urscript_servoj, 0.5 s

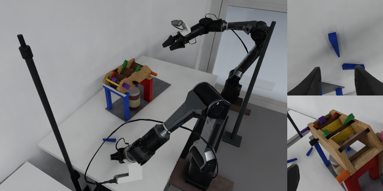R joints 3 75 -60 74 49 -69, 337 -116 319, 57 75 -34, 70 -66 -28, 88. L joints 47 90 -43 -48 52 -56, 269 398 79, 48 -34 -81, 69 71 12, 35. Camera -27 787 775, 38 -68 -63, -87 -49 0
servoj([0.0542, 1.3031, -1.0496, 1.2877, 0.8531, -1.2102]) # right
rq_move(1) # right
servoj([0.8125, 1.5762, -0.7456, -0.8434, 0.9137, -0.9856]) # left
rq_move(154) # left

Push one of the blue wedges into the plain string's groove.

rq_move(0) # right
servoj([0.8808, 1.6099, -0.7040, -0.8928, 0.9082, -1.0227]) # left
rq_move(156) # left
